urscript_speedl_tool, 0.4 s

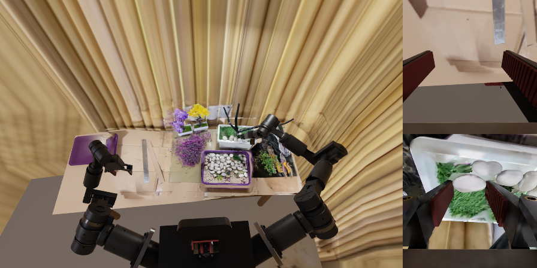R 284 1264 743, -3 90 44, -100 -1 -5, 44. L -480 1212 470, 3 100 1, 100 -3 4, 86. Camera 1385, -2 85 52, 100 2 0

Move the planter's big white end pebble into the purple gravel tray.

speedl(in_tool([0.000, 0.002, -0.019, 0.00, 0.00, 0.00]), a=5) # right
rq_move(255) # right
speedl(in_tool([0.000, 0.000, 0.000, 0.00, 0.00, 0.00]), a=5) # left
rq_move(0) # left
